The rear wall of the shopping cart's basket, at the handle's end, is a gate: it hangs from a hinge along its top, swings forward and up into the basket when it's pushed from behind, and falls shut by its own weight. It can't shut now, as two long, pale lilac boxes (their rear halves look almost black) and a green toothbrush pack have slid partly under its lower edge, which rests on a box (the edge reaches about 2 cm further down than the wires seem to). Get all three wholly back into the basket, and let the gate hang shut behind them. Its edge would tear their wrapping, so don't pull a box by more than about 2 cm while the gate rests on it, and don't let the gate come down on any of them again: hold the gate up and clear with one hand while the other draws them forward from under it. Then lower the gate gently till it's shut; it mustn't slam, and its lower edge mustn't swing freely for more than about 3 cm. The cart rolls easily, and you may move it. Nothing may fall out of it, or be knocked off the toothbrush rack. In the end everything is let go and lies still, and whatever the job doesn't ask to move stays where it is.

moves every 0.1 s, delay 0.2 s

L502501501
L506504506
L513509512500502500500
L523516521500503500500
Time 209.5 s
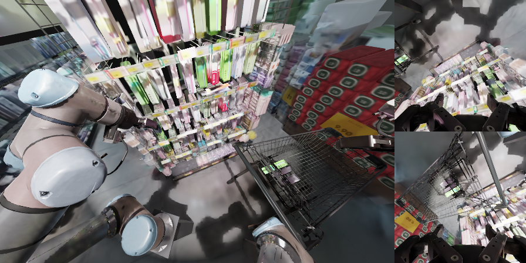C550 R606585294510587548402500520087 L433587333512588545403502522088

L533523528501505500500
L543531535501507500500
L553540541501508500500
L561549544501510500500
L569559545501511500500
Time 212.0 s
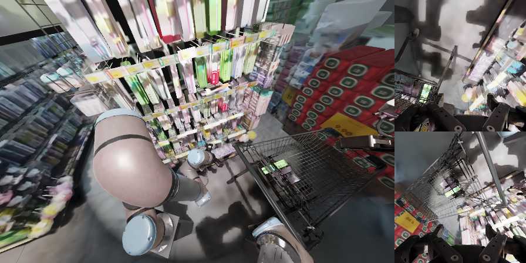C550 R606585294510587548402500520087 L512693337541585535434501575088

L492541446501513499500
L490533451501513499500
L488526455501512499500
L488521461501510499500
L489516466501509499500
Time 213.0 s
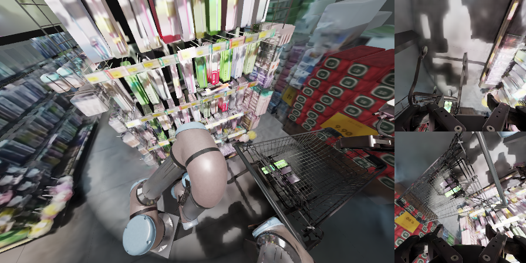C550 R606585294510587548402500520087 L507712311550583526453500588088

L499501497
hold
hold
hold
hold
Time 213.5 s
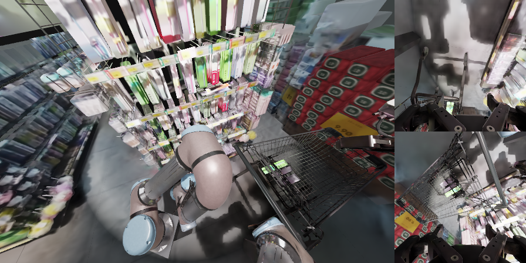C550 R606585294510587548402500520087 L507713309550582526455500589088

hold
L502501501
L509504503
L520508506501501498500
L534513511502501496500
L549519515503502494500
L563524519503502492500
L576529522504502491500
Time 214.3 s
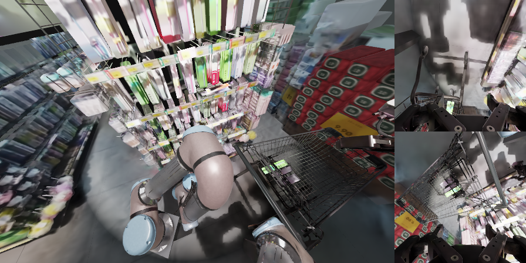C550 R606585294510587548402500520087 L511714310552582526455500589088

L588533524505502489500
L598536526506503488500
L606538527507503486500
L612540527507503485500
L616540527507503484500
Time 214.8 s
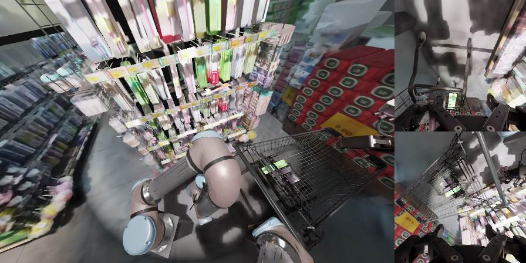C550 R606585294510587548402500520087 L534723317560575528457500590088

L618540526507503483500
L618539524508503482500
L617537521508503482500
L614535518508503482500
L610532515508503481500
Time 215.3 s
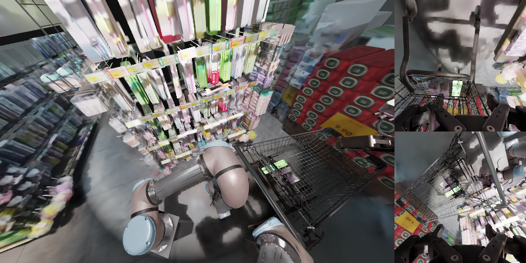C550 R606585294510587548402500520087 L568735325572561531460500592088

L604529512508503481500
L597525510508503481500
L590521507508503481500
L581517504507503482500
L573513501507503482500
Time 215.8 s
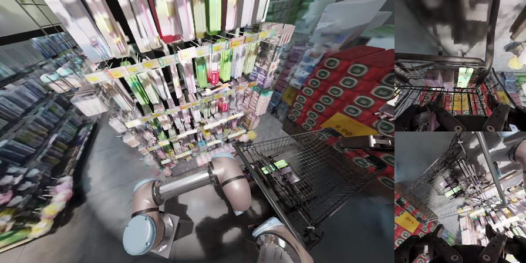C550 R606585294510587548402500520087 L601745329584543533463500593088

L564510498506502483500
L555506496506502484500
L547503495505502485500
L539501494505502486500
L532499494504501488500
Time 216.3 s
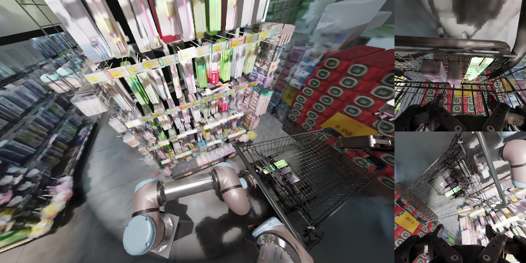C550 R606585294510587548402500520087 L622749330591525533466500594088

L525498494504501489500
L520497495503501491500
L514497496503501493500
L510497497502501495500
L506498498501500497500
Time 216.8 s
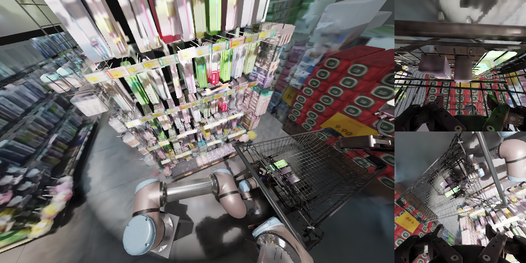C550 R606585294510587548402500520087 L631749328594512533467500594088

L504498499
L502499499
hold
hold
hold
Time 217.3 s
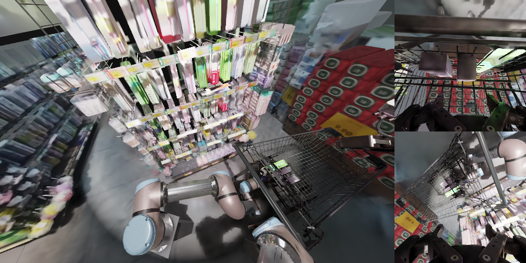C550 R606585294510587548402500520087 L633749327594508533467500594088

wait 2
R502501501
R509503506500502502500
R519507512499504504500
R532512521498507506500
R546519531497510508500
R558529540496512510500
R570540548495515513500
R578553556494517514500
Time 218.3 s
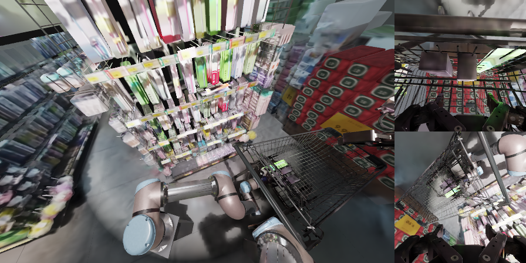C550 R612588298508588546403496525087 L633749327594508533467500594088

R585568562493519516500
R566557550495515512500
R568571553494517513500
R569586556493518513500
R554571545494515511500
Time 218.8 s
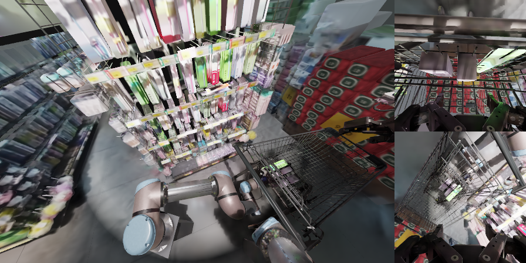C550 R634603314503592540410484541087 L633749327594508533467500594088

R557590550493517512500
R557607552492519513500
R545590542493515510500
R545609545492518511500
R542626544491519511500
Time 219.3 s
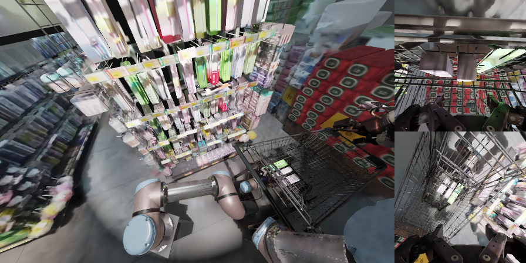C550 R652628329497594533421477558087 L633749327594508533467500594088

R532604535493516509500
R529621535491517510500
R524634532491518510500
R517609524492514508500
R513623522491516508500
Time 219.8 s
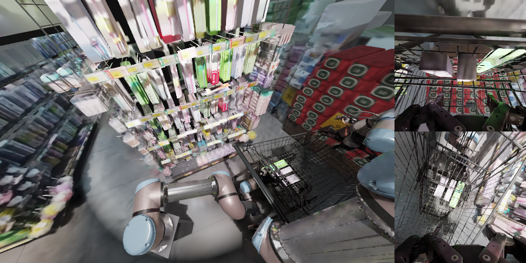C550 R664661341492596526436475572087 L633749327594508533467500594088

R507630518491516508500
R503604513493513506500
R499612511492514506500
R494612507492514506500
R491613504492514506500
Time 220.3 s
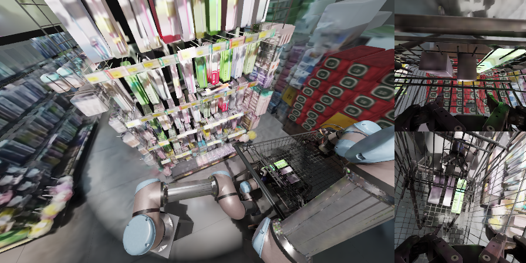C550 R668697348488597519451477584087 L633749327594508533467500594088

R488607501492513505500
R488592499493511504500
R490569498495508503500
R493545498497505502500
R496527499498503501500
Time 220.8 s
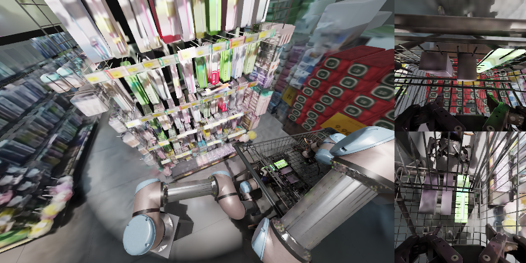C550 R665728349484598513464482591087 L633749327594508533467500594088

R498514499
R499507500
R499504500
R499502500
hold
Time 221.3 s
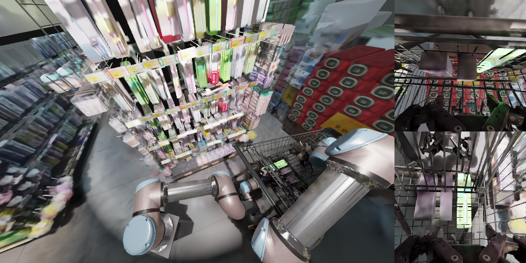C550 R664737348484598512467483593087 L633749327594508533467500594088

hold
hold
hold
R500502501500500500460 L505496501
R499504502500500500460 L510492502
R499506503499500501460 L515489502
